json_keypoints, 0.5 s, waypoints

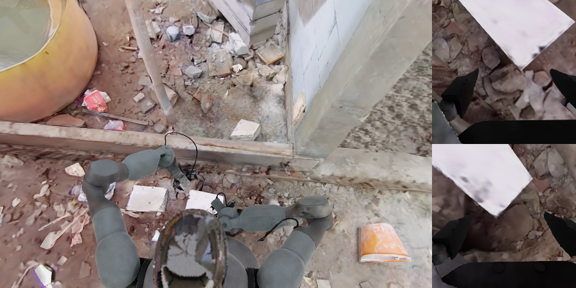R 306 -64 165, 31 7 -95, 67 -73 16, 92. L 420 120 158, -19 -38 -90, -64 75 -18, 92. Camera 44 -38 1574, 41 3 -91, 8 -100 1
{"right": {"points": [268.3, -73.2, 278.3, 268.7, -23.5, 155.5, 343.4, -105.0, 173.9]}, "left": {"points": [443.0, 166.3, 266.3, 383.9, 161.8, 148.0, 455.6, 78.7, 168.0]}}

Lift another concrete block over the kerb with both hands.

{"right": {"points": [257.9, -65.0, 252.1, 259.9, -18.7, 128.1, 329.4, -103.9, 147.7]}, "left": {"points": [437.8, 172.0, 245.0, 378.3, 170.8, 126.7, 446.8, 84.3, 146.1]}}
